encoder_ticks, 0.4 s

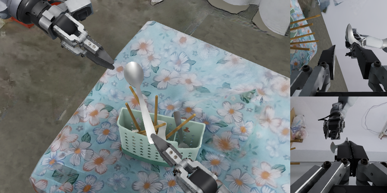R joints 13 23 -92 98 -48 18 63, 396 -86 345, 23 95 21, -17 -17 97, 3. L joints -35 -39 94 -82 -127 41 50, 486 71 344, -4 -97 -23, -25 -21 94, 32. Camera 159 -217 868, 47 30 -83, 54 -84 0
2198,2313,1005,3164,1500,2250,2764,3,1649,1605,3122,1119,599,2517,2612,32

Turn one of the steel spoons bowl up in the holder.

2161,2344,1006,3129,1473,2204,2834,0,1614,1568,3214,1139,536,2521,2662,27
